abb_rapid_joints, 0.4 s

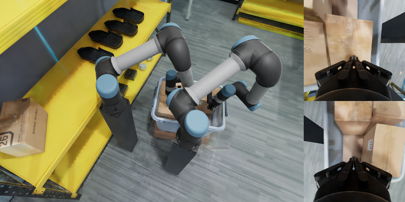R joints -216 -29 103 22 81 37, 390 -321 -160, 1 18 -98, 96 27 6, 1. L joints -230 -23 94 22 105 -156, 311 -22 -197, -24 -13 -96, -93 -25 26, 1. Camera -393 -201 1076, 45 21 -87, 43 -90 0
T_ROB_R: MoveAbsJ [-216.2,-28.8,102.5,22.2,81.4,37.2], vmax, fine, tool0;
T_ROB_R: g_MoveTo 1.1;
T_ROB_L: MoveAbsJ [-230.5,-22.6,93.6,21.6,105.5,-155.6], vmax, fine, tool0;
T_ROB_L: g_MoveTo 1.3;

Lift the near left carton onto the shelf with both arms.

T_ROB_R: g_MoveTo 0.0;
T_ROB_L: MoveAbsJ [-230.9,-20.5,91.1,22.0,105.4,-156.3], vmax, fine, tool0;
T_ROB_L: g_MoveTo 0.1;
